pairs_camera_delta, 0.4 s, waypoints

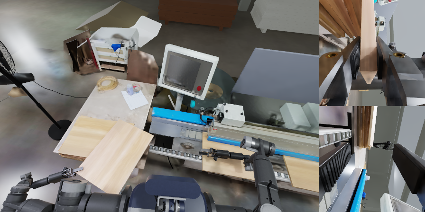R 314 347 1169, -99 -9 13, -5 -59 -81, 58. L -553 452 1094, 94 -26 23, 2 -63 -78, 16. Camera 1288, 2 -63 -78

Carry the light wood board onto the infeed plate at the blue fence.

R: position x=-210 y=+7 z=+48 rotation rx=-1.1 ry=-6.4 rz=-6.7 grip=+1 | L: position x=+0 y=+0 z=+0 rotation rx=+0.0 ry=-0.1 rz=+0.0 grip=-16
